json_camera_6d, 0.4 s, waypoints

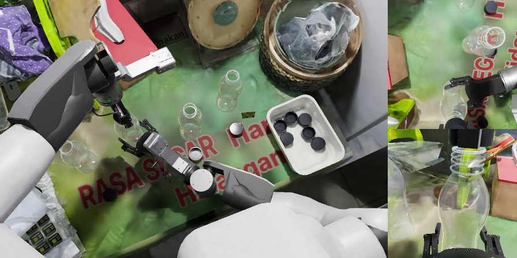R -176 8 1059, -78 -50 37, 60 -77 22, 61. L -173 -36 924, 1 28 96, 52 82 -25, 41. Camera 1104, 0 -28 -96
{"right": {"position": [-0.176, 0.008, 1.059], "rotation": [-0.170, -0.396, -0.902, 0.600, -0.768, 0.224], "gripper": 0.061}, "left": {"position": [-0.173, -0.036, 0.924], "rotation": [0.854, -0.502, 0.135, 0.519, 0.818, -0.246], "gripper": 0.041}}

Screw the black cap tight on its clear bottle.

{"right": {"position": [-0.176, 0.008, 1.058], "rotation": [-0.170, -0.395, -0.903, 0.600, -0.768, 0.223], "gripper": 0.020}, "left": {"position": [-0.174, -0.033, 0.930], "rotation": [0.856, -0.497, 0.141, 0.517, 0.821, -0.241], "gripper": 0.035}}
